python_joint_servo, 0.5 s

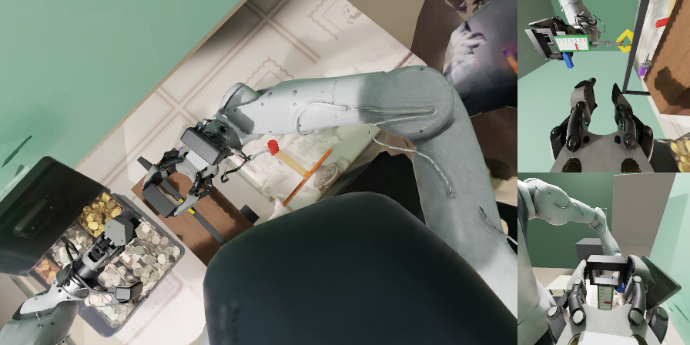R joints 13 -83 -39 -77 -28 -45 -67, 292 164 430, -52 82 26, 85 53 1, 66. L joints 100 -9 -55 -95 103 57 53, 289 278 268, 46 -88 10, 5 -8 -100, 26. Camera 190 20 1054, 15 -5 -99, -32 -95 0
right.servo_j([0.233, -1.447, -0.676, -1.338, -0.494, -0.792, -1.166])
right.gripper.move(0.066)
left.servo_j([1.751, -0.157, -0.955, -1.665, 1.792, 1.000, 0.917])
left.gripper.move(0.026)

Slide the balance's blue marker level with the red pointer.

right.servo_j([0.233, -1.446, -0.674, -1.339, -0.493, -0.792, -1.170])
right.gripper.move(0.025)
left.servo_j([1.734, -0.141, -0.966, -1.687, 1.785, 0.968, 0.927])
